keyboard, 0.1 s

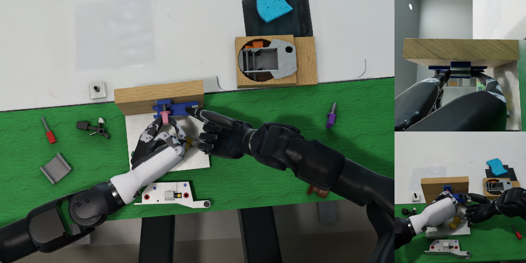R -13 1119 188, -91 -1 41, -1 100 1, 28, tips 7 94 173, 8 142 187, -6 94 121, -25 98 124, -43 98 120. L -58 1072 163, -2 26 97, 100 -1 2, 9, tips 4 121 161, 5 157 166, 14 113 108, 34 116 106, 51 119 104. Camera 1218, 0 99 13, 100 0 0

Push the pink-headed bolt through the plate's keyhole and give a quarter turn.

R> x28 L> a1 w3 j2 x9
